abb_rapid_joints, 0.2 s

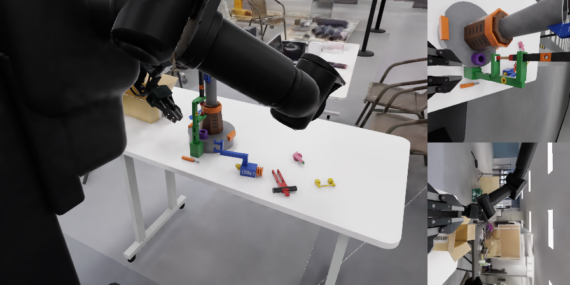R joints -51 -38 70 -82 -60 -13 53, 449 25 317, -8 100 0, 100 8 0, 12. L joints 105 129 64 -83 54 -10 -40, 413 126 119, -4 -79 -62, -100 -2 9, 17. Camera -345 -555 631, 70 48 -52, 56 -83 -1
T_ROB_R: MoveAbsJ [-50.7,-37.8,70.3,-82.0,-59.5,-13.3,52.7], vmax, fine, tool0;
T_ROB_R: g_MoveTo 12.1;
T_ROB_L: MoveAbsJ [105.1,129.2,63.9,-82.9,54.0,-9.9,-39.9], vmax, fine, tool0;
T_ROB_L: g_MoveTo 17.2;

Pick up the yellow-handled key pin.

T_ROB_R: MoveAbsJ [-49.1,-35.8,70.8,-77.8,-58.3,-16.1,54.0], vmax, fine, tool0;
T_ROB_R: g_MoveTo 0.0;
T_ROB_L: g_MoveTo 16.7;
